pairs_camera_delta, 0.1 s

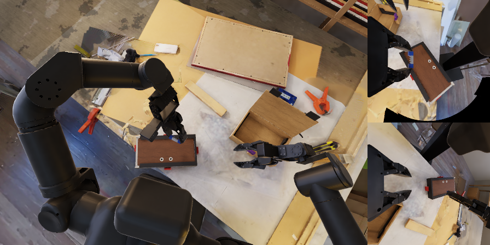R 217 133 806, -63 20 75, 5 -96 29, 47. L -31 64 836, 15 58 80, -82 -37 43, 59. Camera 957, 1 -29 -96

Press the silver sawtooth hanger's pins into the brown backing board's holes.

R: position x=+0 y=+0 z=+0 rotation rx=+0.0 ry=+0.1 rz=+0.1 grip=-1 | L: position x=-14 y=+18 z=-5 rotation rx=-6.2 ry=-6.9 rz=-3.2 grip=-41
